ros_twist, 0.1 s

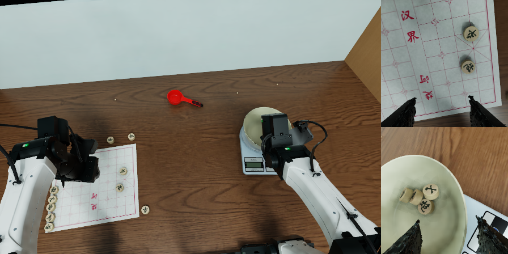R 322 -327 141, 50 -49 -71, -85 -44 -29, 45. L 278 277 153, 17 -3 -99, -16 -99 0, 38. Camera 23 -15 813, 50 -3 -87, -10 -99 -2

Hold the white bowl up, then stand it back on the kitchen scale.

right_twist: {linear: {x: 0.019, y: -0.027, z: -0.041}, angular: {x: 0.03, y: -0.07, z: -0.01}}
right_gripper: {position: 0.045}
left_twist: {linear: {x: 0.000, y: 0.000, z: 0.000}, angular: {x: 0.00, y: 0.00, z: 0.00}}
left_gripper: {position: 0.037}
